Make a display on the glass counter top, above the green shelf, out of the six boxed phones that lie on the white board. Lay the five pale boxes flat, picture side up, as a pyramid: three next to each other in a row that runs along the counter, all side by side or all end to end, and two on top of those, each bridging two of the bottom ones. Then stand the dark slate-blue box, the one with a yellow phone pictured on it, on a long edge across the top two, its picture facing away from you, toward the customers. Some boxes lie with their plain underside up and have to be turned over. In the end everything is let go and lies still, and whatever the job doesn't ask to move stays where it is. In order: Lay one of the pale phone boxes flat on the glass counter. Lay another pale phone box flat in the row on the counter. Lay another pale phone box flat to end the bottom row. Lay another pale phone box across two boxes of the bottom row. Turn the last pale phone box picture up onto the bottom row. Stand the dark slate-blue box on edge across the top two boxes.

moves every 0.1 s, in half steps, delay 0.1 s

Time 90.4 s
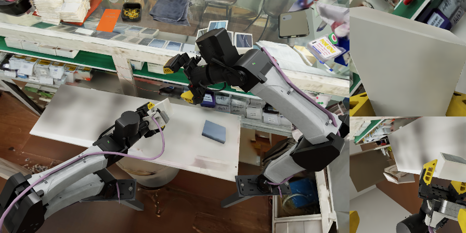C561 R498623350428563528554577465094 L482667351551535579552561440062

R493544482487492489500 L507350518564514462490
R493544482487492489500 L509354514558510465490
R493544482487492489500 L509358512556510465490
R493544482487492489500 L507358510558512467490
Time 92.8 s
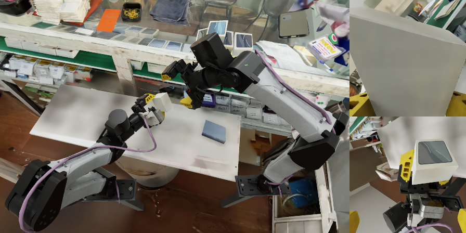C561 R497629348430568521558572462094 L483660357566507575550571449062

L492390496539500478490
L492390496539500478490
L492390496539500478490
L494390496539500478490
L492390496539500478490
L494392494539500480490
L494394494539500480490
L494394494539500480490
L494394494539500480490
L494396494537500480490
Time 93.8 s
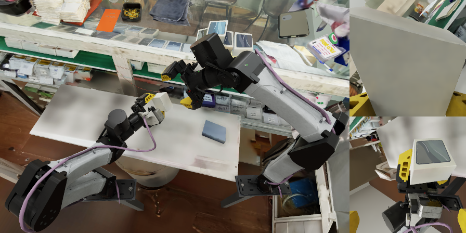C561 R496629348430568521559572462094 L483659357566506575550571450062

L494396494537500480490
L494396494537500480490
L494396494537500480490
L494396494537500480490
L494396494537500480490
L496400494535500480490
L498414496531500482490
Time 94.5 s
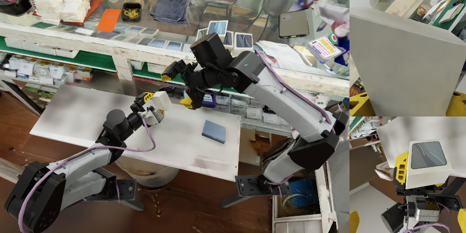C561 R496629348430568521559572462094 L482654357566500575552572454062

L498432498525500487490
L500444500519500489490
L500450500517500489490
L498450500517498489490
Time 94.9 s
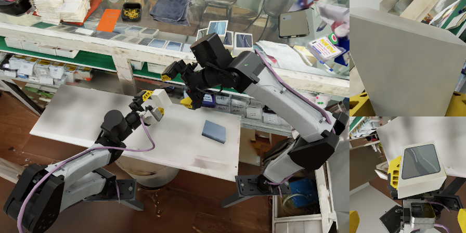C561 R496629348430568521559572462094 L482652356567496574553573456062

L498450500518498491490
L498452502518498491490
L498452502518498491490
L498452502518498491490
L498452500518498491490
L498452502518498491490
L498454502516498491490
L498458502516498491490
L500458502514498491490
